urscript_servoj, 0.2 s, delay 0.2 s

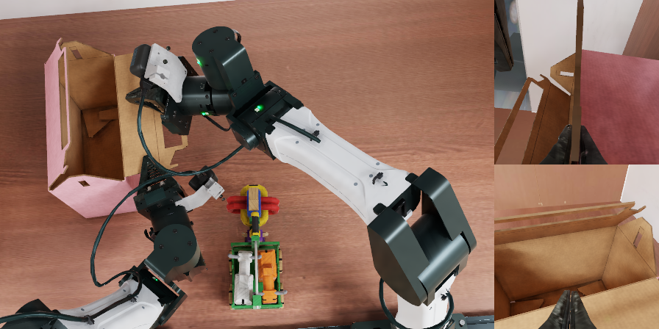R joints 37 113 90 1 -37 -15, 383 180 268, 21 93 -31, 98 -21 1, 0. L joints -43 79 11 64 -60 81, 301 171 194, 95 30 -4, 0 -11 -99, 2. Camera 38 20 909, 33 -1 -94, -7 -100 -1
servoj([0.6453, 1.9705, 1.5646, 0.0192, -0.6509, -0.2580]) # right
rq_move(255) # right
servoj([-0.7423, 1.3710, 0.1913, 1.1239, -1.0499, 1.4139]) # left
rq_move(248) # left

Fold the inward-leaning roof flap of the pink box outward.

servoj([0.7192, 2.1242, 1.7264, 0.0120, -0.5902, -0.2277]) # right
servoj([-0.7425, 1.3722, 0.1867, 1.1416, -1.0250, 1.4139]) # left
rq_move(255) # left
